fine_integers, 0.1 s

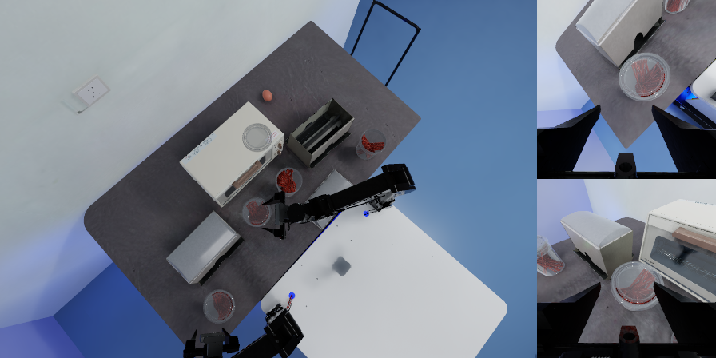R 286 86 153, 63 58 -52, 68 -73 1, 87. L 146 496 170, 55 -19 -81, -68 -67 -30, 87. Camera 154 203 1314, 18 -19 -96, -72 -69 0
28554,8596,15253,-22929,-9075,-12983,8736,14554,49569,16968,-26520,12476,-9406,8685

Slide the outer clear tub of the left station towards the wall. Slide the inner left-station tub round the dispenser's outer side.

28108,7724,16866,-22323,-7976,-14051,8757,13205,49271,15667,-26576,11807,-10703,8740
